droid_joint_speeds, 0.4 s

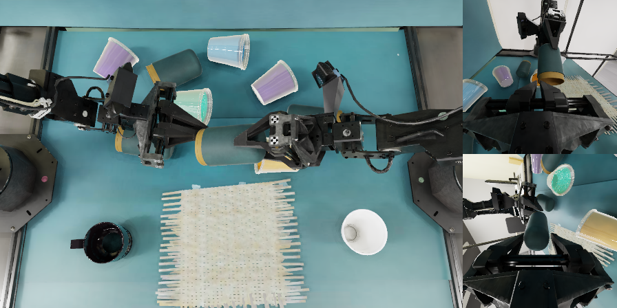R joints -4 -7 46 0 -13 87, 30 -27 166, 7 90 -44, 2 -44 -90, 64. L joints 25 10 57 34 -65 -18, 73 54 128, -10 -99 -11, -99 9 9, 5. Camera -129 4 677, 28 0 -96, 0 -100 0

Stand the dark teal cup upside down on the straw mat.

[0.00, 0.00, 0.00, 0.01, 0.00, -0.01, 0.00, 0.00, 0.00, 0.00, 0.00, 0.00, 0.00, 0.98]
